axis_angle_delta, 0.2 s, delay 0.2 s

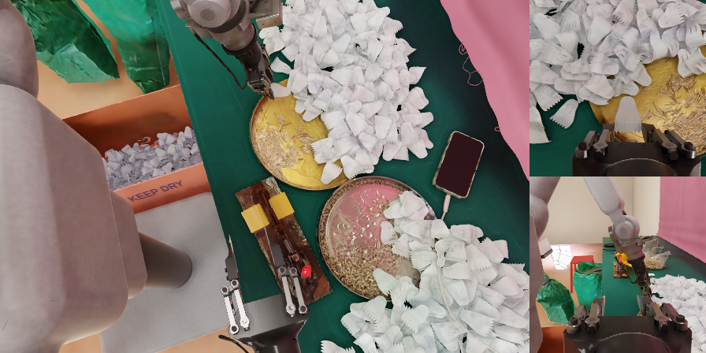R 268 -97 303, 6 97 -25, 100 -6 -1, 45. L 421 244 69, 33 -10 -94, -31 -95 0, 36. Camera 268 -161 744, 10 30 -95, 95 -32 0

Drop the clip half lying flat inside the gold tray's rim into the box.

right position: 0.0 0.0 0.0; rotation: -0.54 0.76 0.36 0.1; gripper: 4.5
left position: -4.2 9.7 1.8; rotation: 0.76 0.49 0.44 9.2; gripper: 3.0
